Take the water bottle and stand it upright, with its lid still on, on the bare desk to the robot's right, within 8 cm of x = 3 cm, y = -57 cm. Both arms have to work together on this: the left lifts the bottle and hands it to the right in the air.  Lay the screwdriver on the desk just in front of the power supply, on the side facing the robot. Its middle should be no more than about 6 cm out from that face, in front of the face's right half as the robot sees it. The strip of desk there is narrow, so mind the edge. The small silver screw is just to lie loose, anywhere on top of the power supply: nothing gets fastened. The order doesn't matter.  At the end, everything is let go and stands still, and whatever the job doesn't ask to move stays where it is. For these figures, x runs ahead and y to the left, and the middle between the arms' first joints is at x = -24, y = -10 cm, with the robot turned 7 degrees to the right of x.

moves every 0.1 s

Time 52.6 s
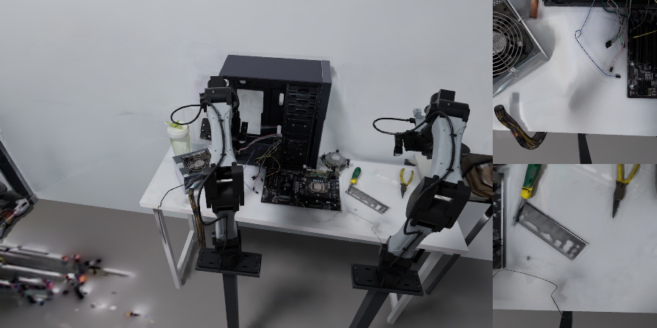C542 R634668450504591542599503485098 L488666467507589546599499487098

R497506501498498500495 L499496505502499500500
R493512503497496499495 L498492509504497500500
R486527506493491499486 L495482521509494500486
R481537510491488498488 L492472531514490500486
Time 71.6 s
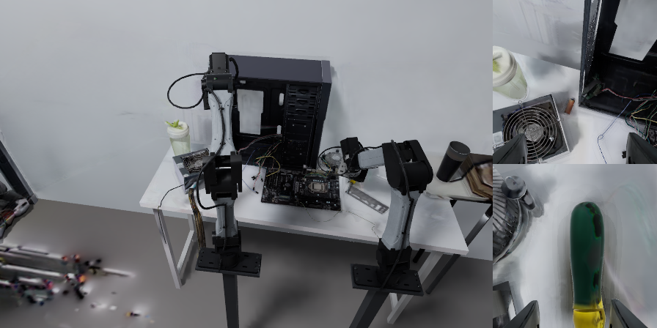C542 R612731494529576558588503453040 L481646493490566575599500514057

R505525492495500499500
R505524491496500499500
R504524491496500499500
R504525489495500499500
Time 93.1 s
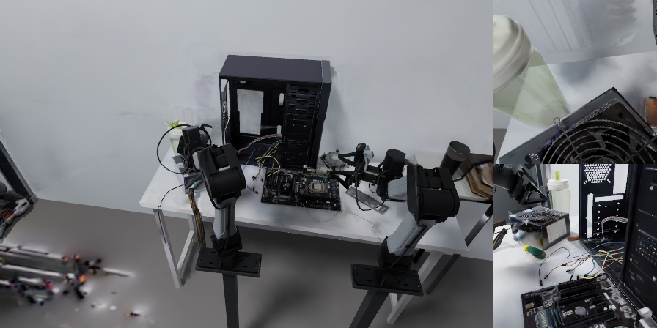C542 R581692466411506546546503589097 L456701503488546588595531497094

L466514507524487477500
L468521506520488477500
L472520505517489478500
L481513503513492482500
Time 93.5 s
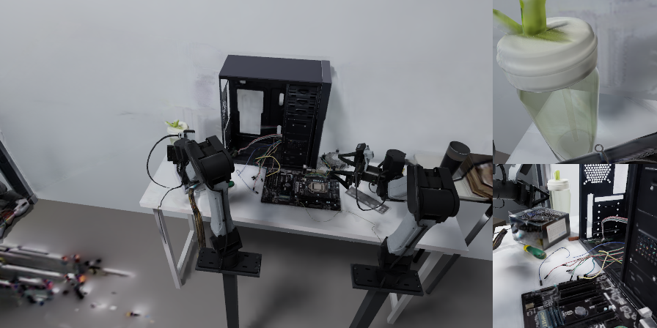C542 R581692466411506546546503589097 L442705508479520596597511519094

L486508501510494486500
L493504499506497490500
L497502497503498494500
L499499497502499496500
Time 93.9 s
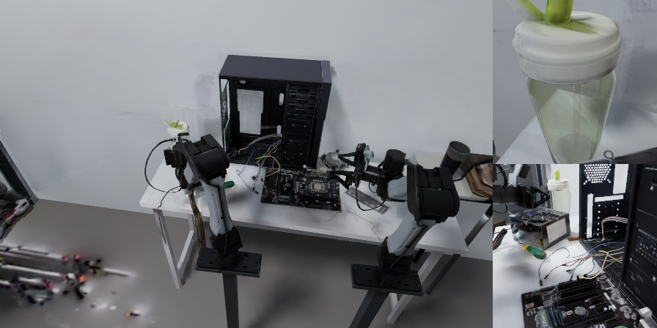C542 R581692466411506546546503589097 L439708508477517596597501523094

L500498497
L500498497
L500499497
L501499498
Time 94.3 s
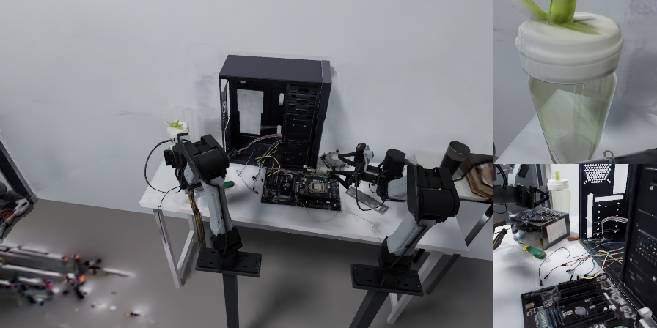C542 R581692466411506546546503589097 L439708508476516596597499524094

L501498499
L501498499
L501497500
L500497500
L500497500
L500497500
L500497500
L500497500
L500497500
L500497500
L500497500
L500497500
L500497500
L501497500
L501497500
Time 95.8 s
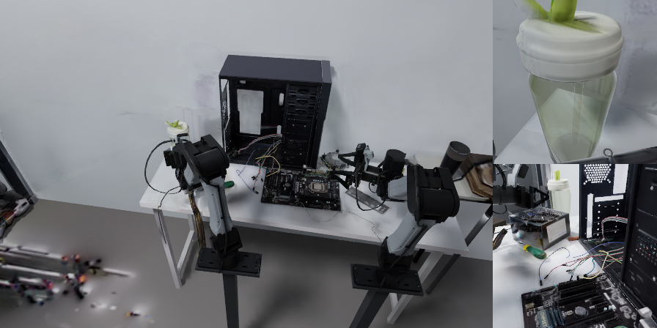C542 R581692466411506546546503589097 L439708508476516596597499524094

L501498500
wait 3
L498504507
L495507514
L490512527
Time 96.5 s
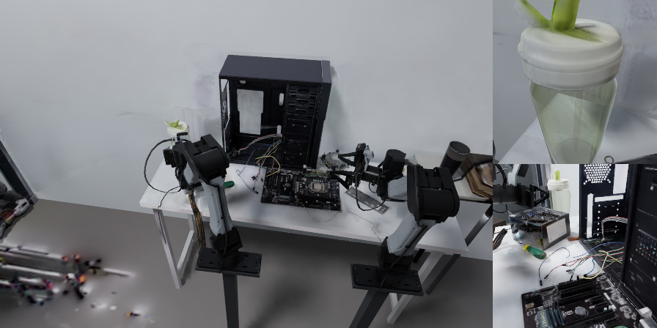C542 R581692466411506546546503589097 L439706508476515596597499524094

L486519537
L489519529
L492515528
L493511528
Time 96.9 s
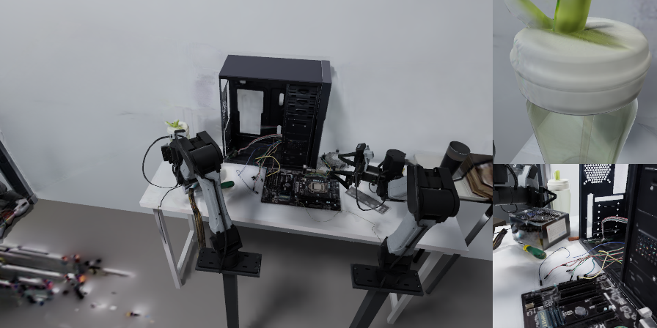C542 R581692466411506546546503589097 L435709518477514596597499523094

L493512530
L496515520497499499500
L496516517497498499500
L495515516497498499500
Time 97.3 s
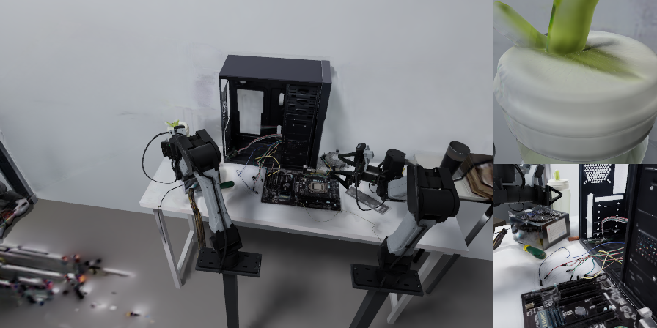C542 R581692466411506546546503589097 L434709523478513597597500522094

L495516518497498499500
L496516516497498499500
L496516515497498499500
L497516513497498498500
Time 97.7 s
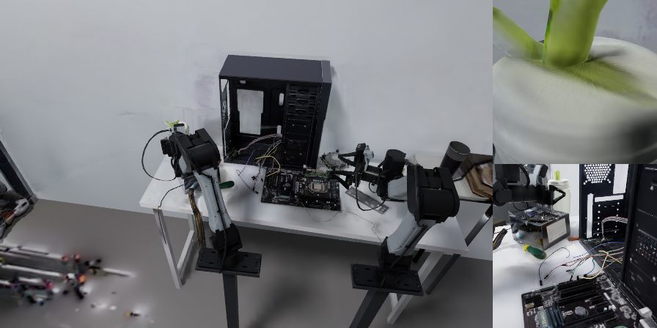C542 R581692466411506546546503589097 L432709527478513597597500523094

L497516512497498498500
L497516513497498498500
L497515512497498499500
L498515510497498499500
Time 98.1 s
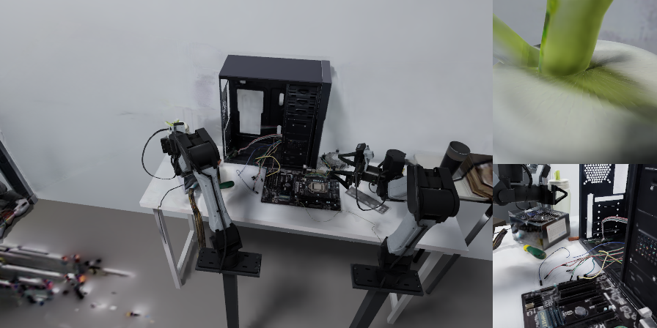C542 R581692466411506546546503589097 L432709529478513597597500522094

L498515507497498499500
L498515506497498499500
L498515506497498499500
L498515506497498498500
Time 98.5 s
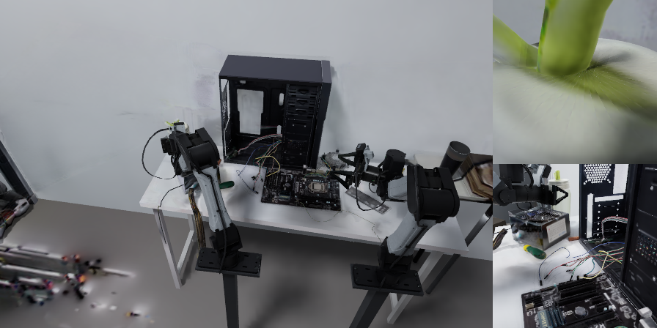C542 R581692466411506546546503589097 L432710530477514596597500523094

L498513504497498499500
L499507502
L499502502
hold
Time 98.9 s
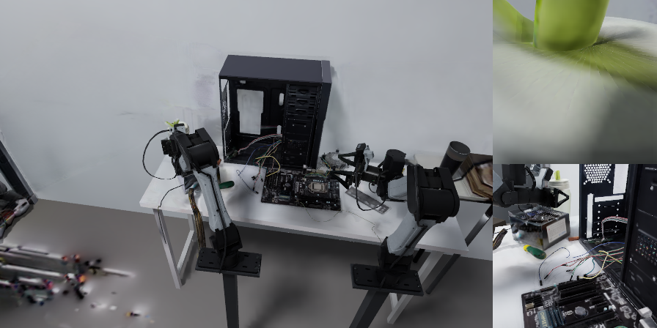C542 R581692466411506546546503589097 L431713531476516596597500525094

hold
hold
hold
L501501500500501500493
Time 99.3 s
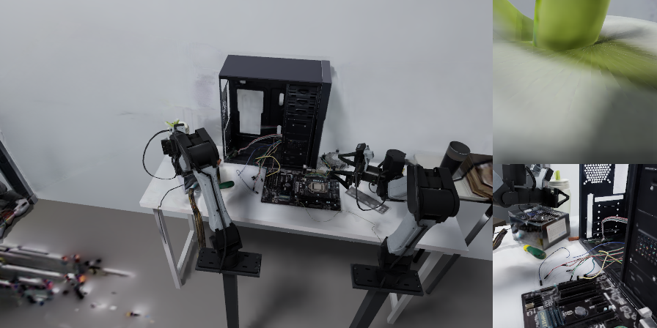C542 R581692466411506546546503589097 L431713531476516596597500525093

L501500500500501500493
L501500500500501499486
L500499500500500500486
L499500499500500500486
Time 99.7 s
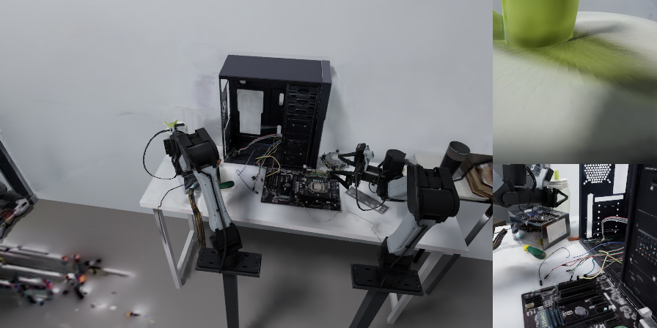C542 R581692466411506546546503589097 L432713531476516596597500524076

L499500499500500500486
L499500499500500500486
L499499499500500500493
L499500499500500500493
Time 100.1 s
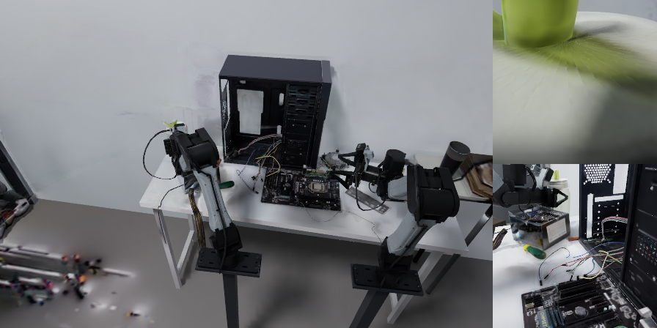C542 R581692466411506546546503589097 L432713531476516596597500524076

L499500499500500500493
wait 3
L500496500
L501492500
L501481501
L501469500
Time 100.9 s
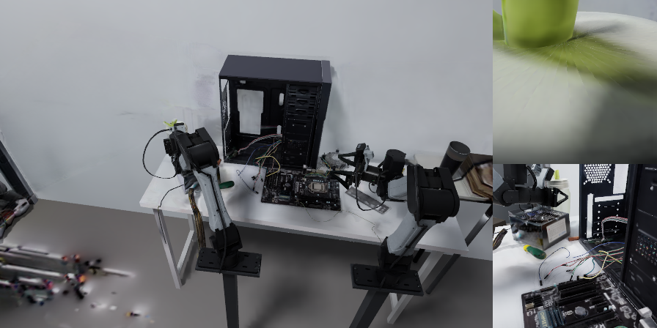C542 R581692466411506546546503589097 L432713531476519595597499524076

L501450500
L500431500504500502490
L500415497508500504490
L500400494512500506490
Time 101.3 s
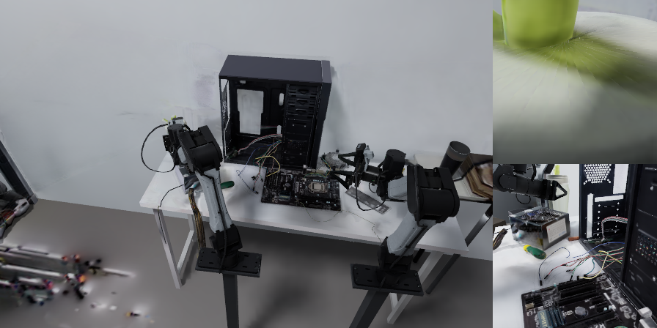C542 R581692466411506546546503589097 L432709530477528593597497525076

L504402483512500506490
L508413473512501506490
L516433461510503505490
L524457452507505503490
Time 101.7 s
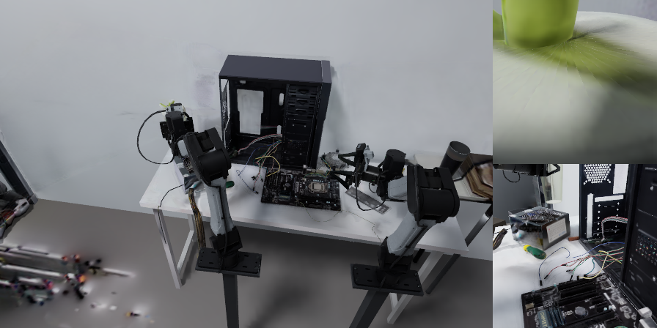C542 R581692466411506546546503589097 L435686522477520595597498524076

L538476453504510502490
L547482458504514502490
L560482466505519503490
L568482472506523503490
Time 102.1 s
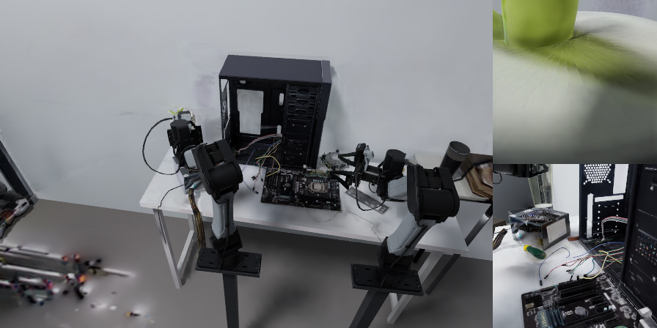C542 R581692466411506546546503589097 L445686509486521597599496515076

L576483477506526503490
L581486479505528503490
L582487478505529503490
L581487477505528503490
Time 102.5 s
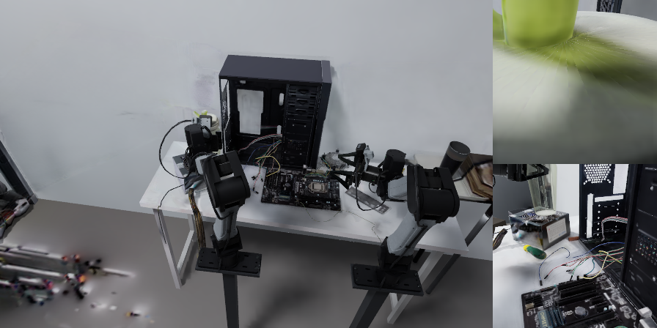C542 R581692466411506546546503589097 L468685503511520597599495490076

L580488477505528502490
L579489476505528502490
L577490475505529502490
L577492474505529502490
